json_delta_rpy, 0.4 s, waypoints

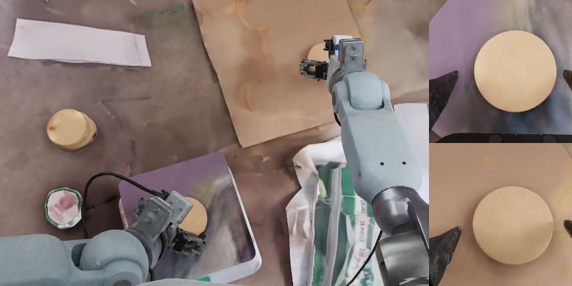R 685 -177 31, 63 8 -78, 14 -99 0, 101. L 267 104 141, 40 -22 -89, -48 -87 0, 101. Camera 99 24 1192, 29 3 -96, 10 -99 0

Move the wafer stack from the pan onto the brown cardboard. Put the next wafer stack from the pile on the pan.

{"right": {"position": {"x": -128.7, "y": 72.7, "z": 54.3}, "rotation": {"roll": 0.2, "pitch": -0.9, "yaw": 17.8}}, "left": {"position": {"x": 80.7, "y": 139.8, "z": 6.6}, "rotation": {"roll": -0.2, "pitch": -0.4, "yaw": 0.1}}}
